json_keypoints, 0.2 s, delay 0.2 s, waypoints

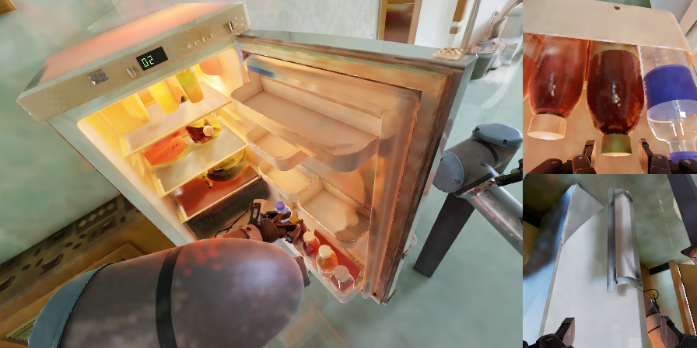R -55 -80 344, 73 47 -50, -55 84 0, 88. L 365 101 147, -5 -86 -51, 100 -5 -1, 48. Camera 12 381 808, 62 -39 -68, -69 -67 -25
{"right": {"points": [-141.9, -137.0, 404.1, -25.5, -125.5, 344.1, -84.3, -35.4, 343.9]}, "left": {"points": [370.4, 203.8, 208.8, 399.0, 99.2, 147.1, 330.9, 102.6, 147.5]}}

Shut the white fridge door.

{"right": {"points": [-142.1, -137.1, 403.9, -25.5, -125.8, 344.2, -83.9, -35.6, 343.9]}, "left": {"points": [370.8, 246.7, 247.9, 399.8, 141.7, 187.0, 331.4, 144.9, 187.5]}}
